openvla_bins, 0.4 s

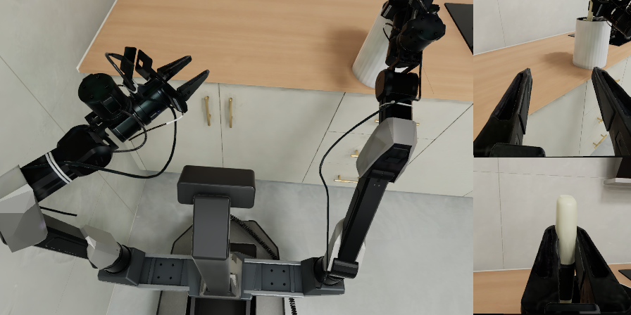R 413 -407 640, 23 -97 9, 97 22 -14, 15. L -83 -178 545, 73 -65 21, 67 63 -39, 52. Camera 797, 2 -53 -85

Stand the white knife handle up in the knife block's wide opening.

129 128 134 123 127 129 0 128 128 128 128 128 128 127
